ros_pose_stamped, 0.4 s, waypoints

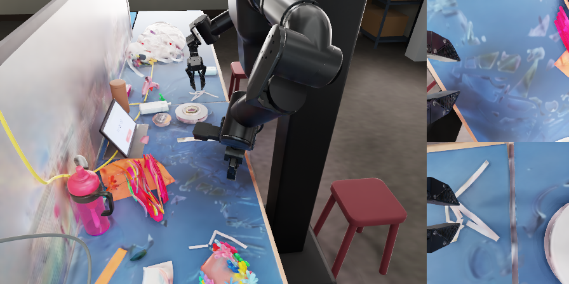R 142 -526 41, -9 -9 -99, 100 0 -9, 28. L 75 233 106, -3 -34 -94, -36 -87 33, 47. Camera 228 1046 815, -9 -81 -58, -99 10 0
right_pose: {position: {x: 0.1423, y: -0.5257, z: 0.0410}, orientation: {x: 0.704, y: 0.707, z: -0.066, w: 0.000}}
right_gripper: {position: 0.0277}
left_pose: {position: {x: 0.0755, y: 0.2331, z: 0.1060}, orientation: {x: 0.968, y: -0.183, z: 0.018, w: 0.173}}
left_gripper: {position: 0.0470}

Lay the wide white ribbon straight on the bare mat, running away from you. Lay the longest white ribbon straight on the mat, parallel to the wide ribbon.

right_pose: {position: {x: 0.1274, y: -0.5174, z: 0.0340}, orientation: {x: 0.852, y: 0.516, z: -0.089, w: 0.023}}
right_gripper: {position: 0.0282}
left_pose: {position: {x: 0.0764, y: 0.3801, z: 0.0786}, orientation: {x: 0.947, y: -0.313, z: 0.014, w: 0.068}}
left_gripper: {position: 0.0483}
